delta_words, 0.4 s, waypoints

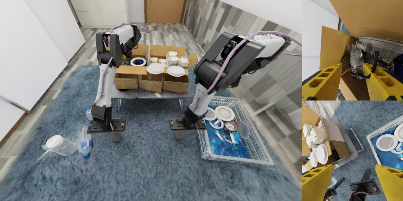R 374 357 443, -20 83 51, 76 46 -45, 94. L -230 395 732, -70 67 27, 72 66 23, 47. Camera 799, 1 79 61, 100 -2 0

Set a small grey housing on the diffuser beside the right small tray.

R up 8 tipnear 1 tipright 2 L left 6 down 20 tipnear 3 close 1
